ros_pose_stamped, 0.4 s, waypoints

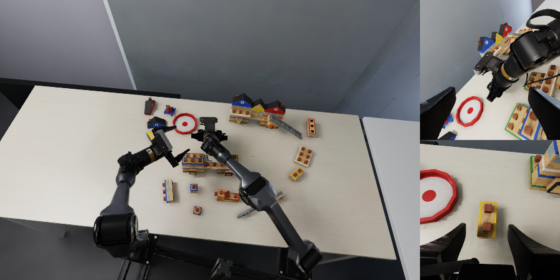R 514 85 61, 70 3 -71, 4 -100 -1, 59. L 358 191 236, 71 -64 -29, -70 -60 -39, 97. Camera -120 43 1056, 51 3 -86, 10 -99 3
right_pose: {position: {x: 0.5139, y: 0.0849, z: 0.0609}, orientation: {x: -0.925, y: -0.017, z: -0.380, w: 0.011}}
right_gripper: {position: 0.0592}
left_pose: {position: {x: 0.3576, y: 0.1912, z: 0.2363}, orientation: {x: 0.673, y: -0.437, z: 0.589, w: 0.095}}
left_gripper: {position: 0.0970}

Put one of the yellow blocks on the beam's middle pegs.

right_pose: {position: {x: 0.5304, y: 0.0864, z: 0.0158}, orientation: {x: -0.925, y: -0.018, z: -0.379, w: 0.010}}
right_gripper: {position: 0.0591}
left_pose: {position: {x: 0.3577, y: 0.1912, z: 0.2365}, orientation: {x: 0.673, y: -0.437, z: 0.589, w: 0.094}}
left_gripper: {position: 0.0971}
